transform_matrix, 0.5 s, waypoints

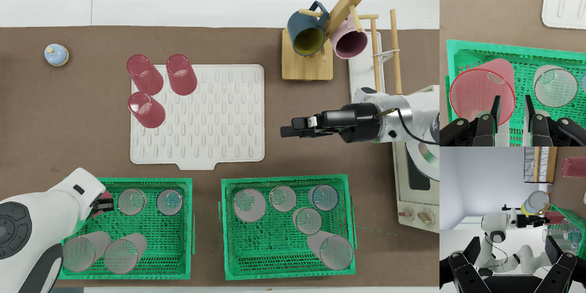R 544 -151 339, -8 100 -1, 0 -1 -100, 87. L 390 280 153, 1 7 -100, 8 -99 -7, 32. Camera 453 -16 879, 11 -2 -99, -1 -100 2
right matrix: 0.997 -0.001 -0.082 0.544 0.082 -0.006 0.997 -0.151 -0.002 -1.000 -0.006 0.339; gripper: 0.087
left matrix: 0.997 0.081 0.009 0.390 0.080 -0.994 0.068 0.280 0.015 -0.067 -0.998 0.153; gripper: 0.032

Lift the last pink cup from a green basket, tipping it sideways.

right matrix: 0.997 -0.001 -0.082 0.545 0.082 -0.006 0.997 -0.151 -0.002 -1.000 -0.006 0.339
left matrix: 0.997 0.080 -0.004 0.392 0.080 -0.994 0.073 0.282 0.002 -0.073 -0.997 0.123; gripper: 0.000
